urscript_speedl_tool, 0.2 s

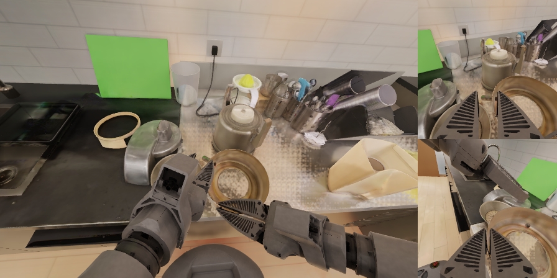R 68 418 118, -75 54 40, 36 -17 92, 8. L 6 353 216, 29 48 83, 93 5 -35, 39. Camera 563, 6 76 64, 100 -7 0

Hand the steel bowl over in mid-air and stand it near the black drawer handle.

speedl(in_tool([0.012, -0.001, -0.002, 0.01, 0.02, -0.02]), a=5) # right
rq_move(255) # right
speedl(in_tool([0.001, 0.022, 0.012, 0.00, 0.00, 0.00]), a=5) # left
rq_move(172) # left
